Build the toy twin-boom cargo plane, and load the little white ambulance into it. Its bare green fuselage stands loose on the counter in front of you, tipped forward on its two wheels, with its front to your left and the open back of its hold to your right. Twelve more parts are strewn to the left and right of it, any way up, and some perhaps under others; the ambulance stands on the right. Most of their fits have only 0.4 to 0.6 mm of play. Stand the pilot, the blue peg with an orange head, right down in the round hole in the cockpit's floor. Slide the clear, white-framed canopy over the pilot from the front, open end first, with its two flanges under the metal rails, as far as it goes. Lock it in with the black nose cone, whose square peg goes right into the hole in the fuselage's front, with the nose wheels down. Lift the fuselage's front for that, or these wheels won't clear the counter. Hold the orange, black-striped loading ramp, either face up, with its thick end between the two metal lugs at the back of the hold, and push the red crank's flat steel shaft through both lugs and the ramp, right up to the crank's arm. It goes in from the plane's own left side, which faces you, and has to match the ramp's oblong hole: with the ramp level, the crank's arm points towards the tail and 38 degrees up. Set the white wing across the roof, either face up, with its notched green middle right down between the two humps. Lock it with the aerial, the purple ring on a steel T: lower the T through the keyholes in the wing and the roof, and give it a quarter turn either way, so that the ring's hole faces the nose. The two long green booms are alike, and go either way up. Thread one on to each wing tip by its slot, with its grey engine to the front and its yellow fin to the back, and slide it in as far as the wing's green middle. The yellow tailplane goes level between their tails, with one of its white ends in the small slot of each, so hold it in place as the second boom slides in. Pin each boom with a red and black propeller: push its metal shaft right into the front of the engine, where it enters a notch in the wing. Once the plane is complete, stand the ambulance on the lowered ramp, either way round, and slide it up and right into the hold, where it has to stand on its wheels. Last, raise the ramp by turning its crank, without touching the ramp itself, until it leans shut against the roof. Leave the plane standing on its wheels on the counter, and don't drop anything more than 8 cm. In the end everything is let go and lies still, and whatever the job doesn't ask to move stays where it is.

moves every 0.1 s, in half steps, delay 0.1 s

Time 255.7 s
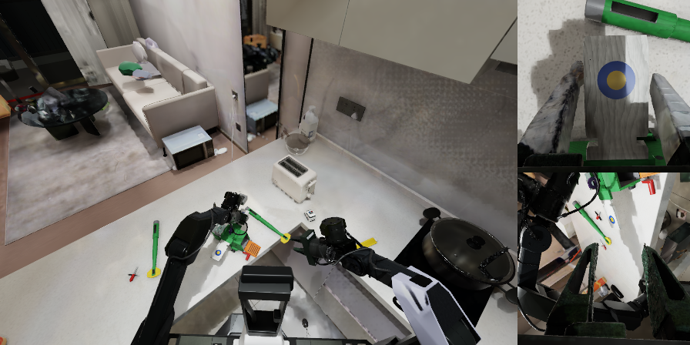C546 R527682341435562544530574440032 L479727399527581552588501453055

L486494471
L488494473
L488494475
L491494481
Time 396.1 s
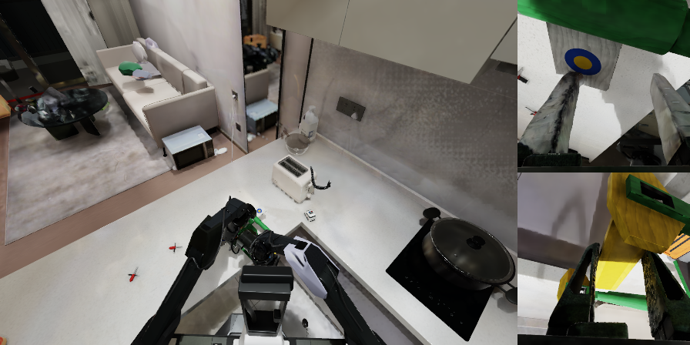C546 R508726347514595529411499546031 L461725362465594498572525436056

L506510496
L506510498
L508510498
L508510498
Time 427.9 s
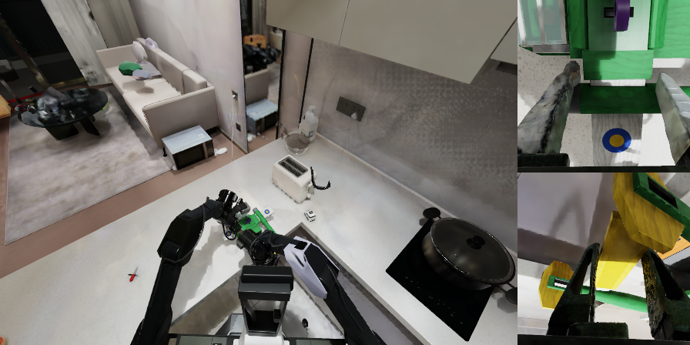C546 R508726347514595529411499546031 L477723383534591523552502415065

L475510481494498506500
L477510485494498506500
L479510487494498506500
L479512487492498506500
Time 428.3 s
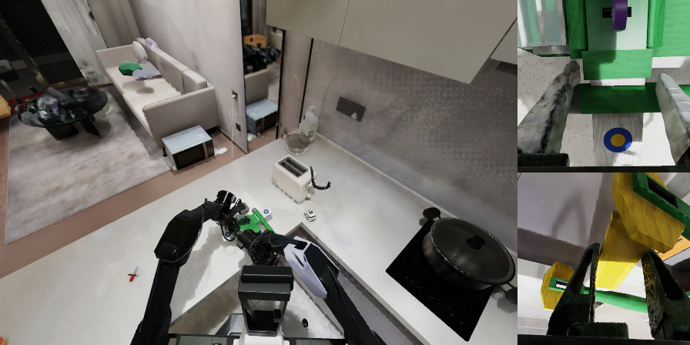C546 R508726347514595529411499546031 L476723383535590524552503415065

L479512487492498506500
L479512487492498506500
L485510491494500506500
L490508493
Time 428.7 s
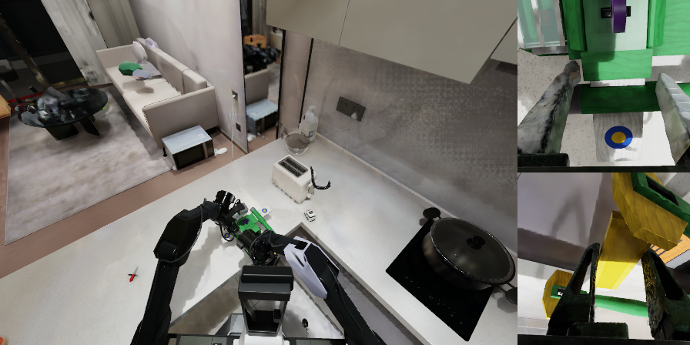C546 R508725347514595529411499546031 L474723382534591523552502415065

L496506496
L500506498
L500506498
L500506498
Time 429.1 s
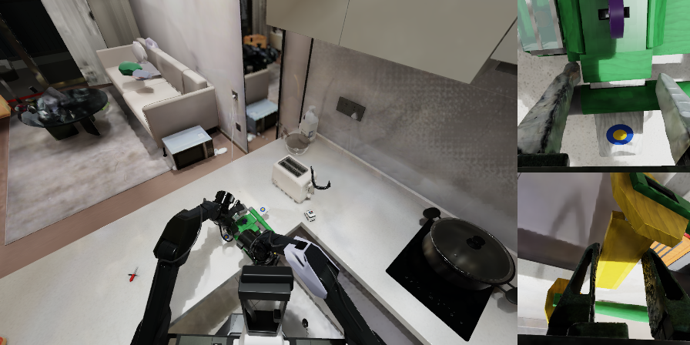C546 R508725347514595529411499546031 L473723381533592522552502415065

L500504498
L500504498
L500504498
L500504500
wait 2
L504502500
L506502500
L508502502500496500500
L510500503500494500500
L512500505500496500500
L514498507498496500500
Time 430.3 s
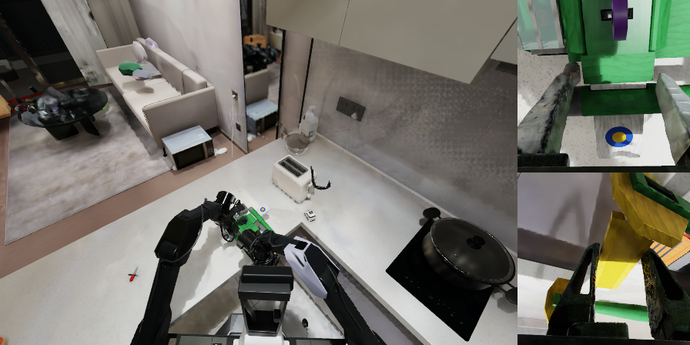C546 R508725347514595529411499546031 L474724382531592522554502416065

L514500507498496500500
L514500507500496498500
L514500507500494498500
L514496507500494498500
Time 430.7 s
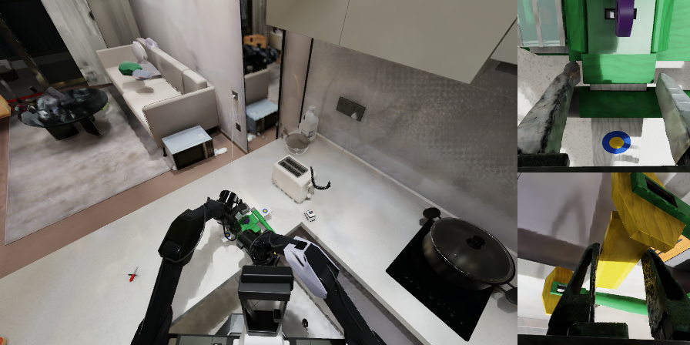C546 R508726347514595529411499546031 L476724383530593522556502417065

L512494507
L512492505500496496500
L510492505500496496500
L510492505
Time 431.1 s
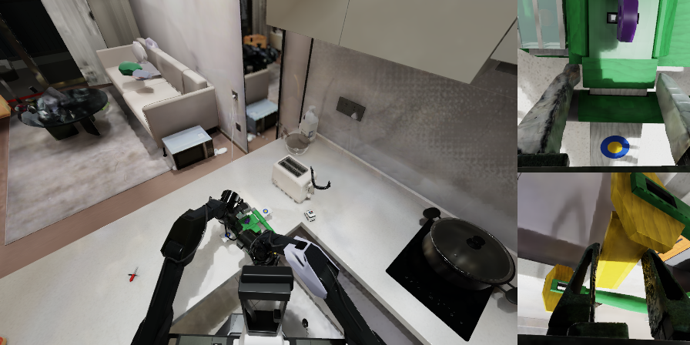C546 R508726347514595529411499546031 L476725383528593522558501418065

L508492504
L508492504
L508490504
L508492504
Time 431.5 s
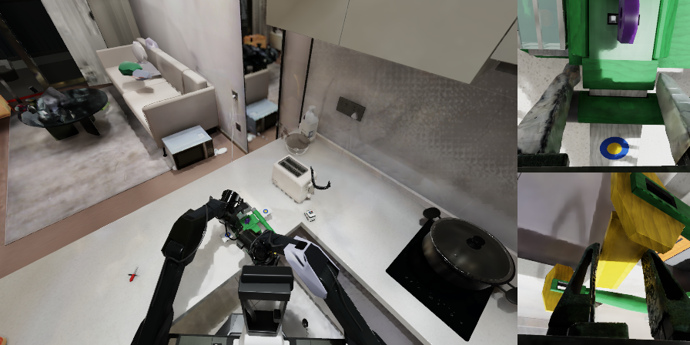C546 R508726347514595529411499546031 L476725383528593521558501419065

L506492504
L506492502
L504494502
L504494502
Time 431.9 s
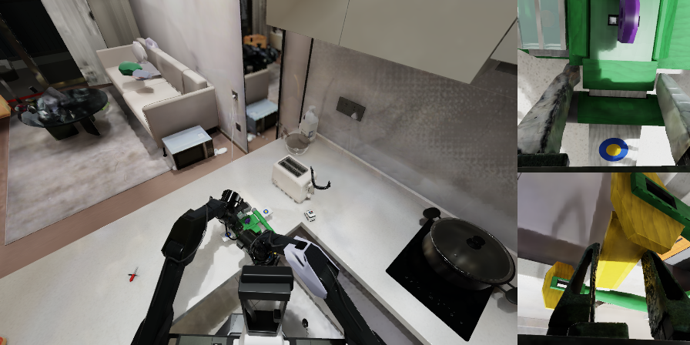C546 R508726347514595529411499546031 L477725383529593522559500419065

L502494502
L502494502
L502496502
L502496502
L502496502
L502496502
L502496502
L500496502
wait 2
R498502500498500502490
R496502502494500506490
R500506502490500507490
R504508502488500507490
R508508506490500505490
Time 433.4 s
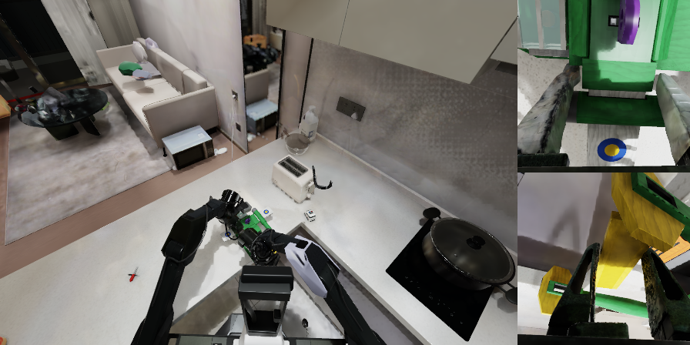C546 R508726347510596525411498546031 L477725383529593522559500419065

R511506511
R515504515
R519504515500498498490
R525504511502488498490
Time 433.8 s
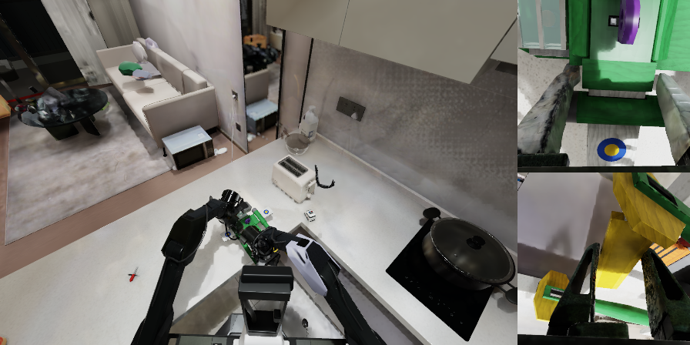C546 R507727347507597521410497543031 L477725383529593522559500419065

R530502506502482498490
R534498500502478498490
R532494500502476500490
R518488501504482502490
